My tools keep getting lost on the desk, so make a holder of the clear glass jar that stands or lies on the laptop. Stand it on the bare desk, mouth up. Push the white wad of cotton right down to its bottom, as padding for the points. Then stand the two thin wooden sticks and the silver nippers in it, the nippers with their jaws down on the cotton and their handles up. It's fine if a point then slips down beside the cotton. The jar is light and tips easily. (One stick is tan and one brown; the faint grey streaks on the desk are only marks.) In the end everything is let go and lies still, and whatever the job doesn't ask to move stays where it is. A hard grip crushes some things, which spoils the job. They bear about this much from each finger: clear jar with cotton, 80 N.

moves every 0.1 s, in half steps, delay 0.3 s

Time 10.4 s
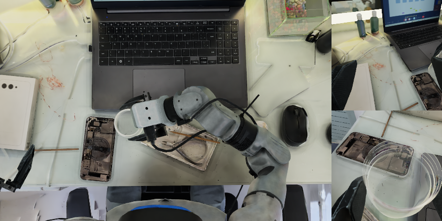C584 R479708262415548478474499597063e554691245 L432675256537527589593496463083e430693196

hold
R502502500500502500520
R502502500500500500520
R500500500500500500515
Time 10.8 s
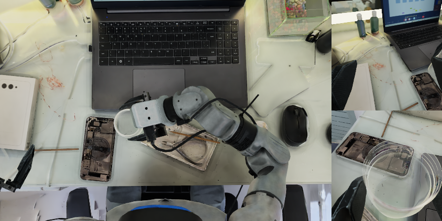C584 R479708262415549478474499597063e554691245 L432675256537527589593496463083e430693196

hold
hold
hold
hold
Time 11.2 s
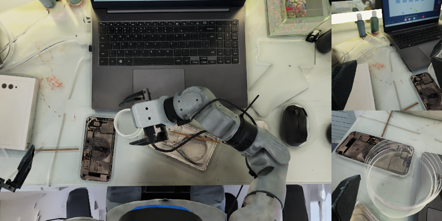C584 R479709262415549478475500597081e554691245 L432675256537527589593496463083e430693196

R510478503
R523458506
R553432505499500494500
R574418502499498490500
R586438496502498480500
R581462489502498476500
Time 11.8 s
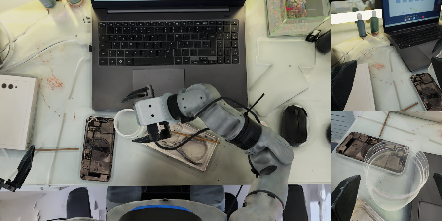C584 R483703264416551480476498597081e557688246 L432675256537527589593496463083e430693196

R573482490502500474500
R573496490504500472500
R577506489505500467500
R563510490506500473500
